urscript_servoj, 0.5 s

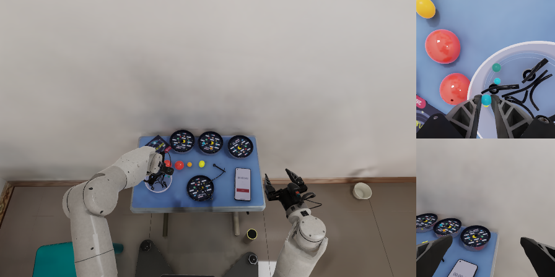R joints -92 -81 123 -128 -5 49 53, 453 -302 245, 93 27 -27, 28 -96 1, 82. L joints -18 -73 65 -71 -52 4 -32, 546 174 29, 21 -7 -97, -93 29 -22, 11. Camera 59 -31 1197, 50 -1 -87, 2 -100 2
servoj([-1.6072, -1.4207, 2.1544, -2.2297, -0.0959, 0.8473, 0.9291]) # right
rq_move(0) # right
servoj([-0.3116, -1.2799, 1.1400, -1.2385, -0.9124, 0.0778, -0.5642]) # left
rq_move(220) # left

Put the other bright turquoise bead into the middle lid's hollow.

servoj([-0.3356, -1.2643, 1.1254, -1.2567, -0.9023, 0.0894, -0.5821]) # left
rq_move(241) # left
